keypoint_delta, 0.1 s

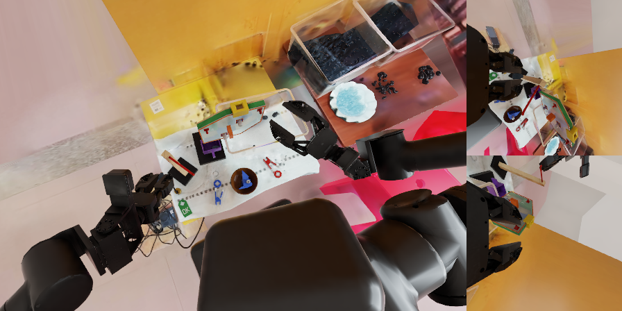R 129 558 275, -80 -8 60, 57 -41 71, 47. L -207 643 113, 9 74 67, 100 -9 -3, 16. Camera 900, 1 96 27, 100 -1 0

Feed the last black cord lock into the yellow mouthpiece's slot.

R507502500493511483490504494 L496482501482494508515491507
